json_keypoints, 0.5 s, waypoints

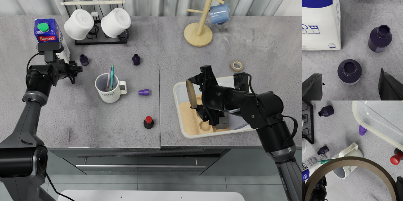R 314 -112 248, 52 50 -69, -69 -24 -69, 78. L 494 328 97, 64 6 -77, 9 -100 0, 51. Camera -3 8 849, 44 0 -90, 1 -100 1
{"right": {"points": [251.3, -172.3, 331.1, 347.3, -100.4, 281.7, 279.8, -124.0, 214.1]}, "left": {"points": [417.0, 321.3, 188.8, 497.0, 292.7, 96.9, 490.5, 363.4, 96.7]}}

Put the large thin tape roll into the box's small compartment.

{"right": {"points": [296.1, -173.3, 264.8, 380.2, -114.6, 186.9, 298.1, -128.7, 144.0]}, "left": {"points": [415.1, 321.5, 188.5, 495.7, 292.5, 97.5, 490.0, 362.5, 97.2]}}
